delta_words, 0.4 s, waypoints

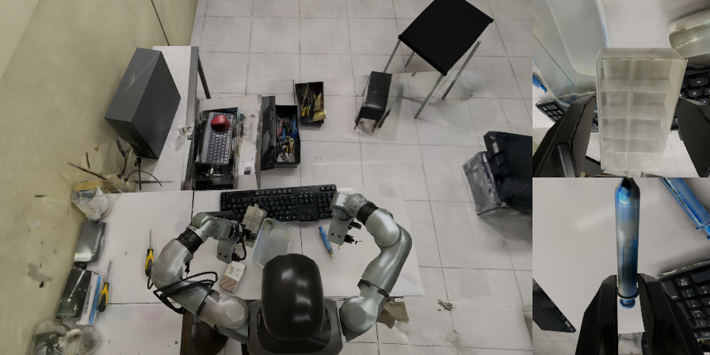R 243 987 262, 28 95 -13, -85 30 43, 13. L -83 973 233, 32 94 14, -88 24 41, 58. Camera 1096, -2 91 40, 100 2 0

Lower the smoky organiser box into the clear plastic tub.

R right 0 close 13 L right 67 up 15 near 20 tipnear 9 ccw 2 tipleft 3 close 41
